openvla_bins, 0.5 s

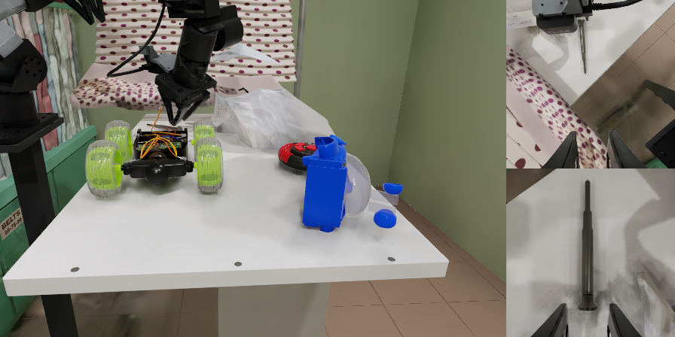R -149 -105 703, -34 66 67, 57 -42 71, 27. L -303 -293 675, 40 87 29, -60 49 -63, 21. Camera 195, 3 -93 -36

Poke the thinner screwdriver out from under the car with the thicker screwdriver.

128 137 133 127 129 128 71 128 128 128 128 128 128 53
